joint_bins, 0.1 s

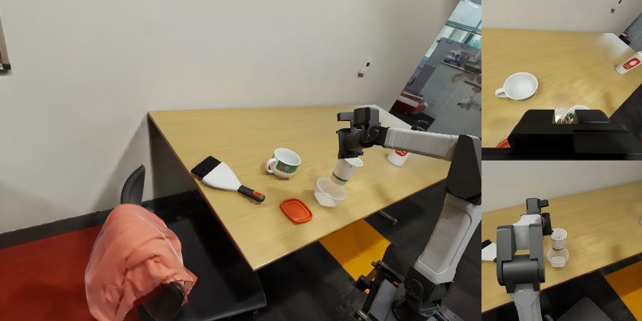R joints -32 108 83 -15 19 -5, 392 -313 212, 44 -65 -61, -66 -70 27, 5. Camera 211 638 656, 44 -71 -56, -71 -65 28

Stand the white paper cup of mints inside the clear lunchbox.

128 131 119 140 128 128 12
